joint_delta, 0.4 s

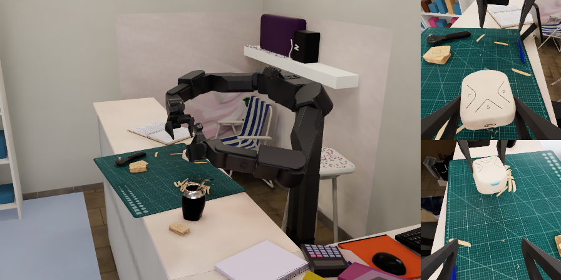R joints -83 37 90 -80 -80 45 32, 485 -51 131, 3 77 -63, 100 -3 1, 78. L joints 54 -40 -49 79 72 -55 -41, 483 113 113, 13 -89 -45, -99 -14 -1, 61. Camera 982 1689 772, -32 -88 -34, -94 34 0

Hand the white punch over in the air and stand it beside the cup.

R465509531472473494576474 L471437522521506501523489
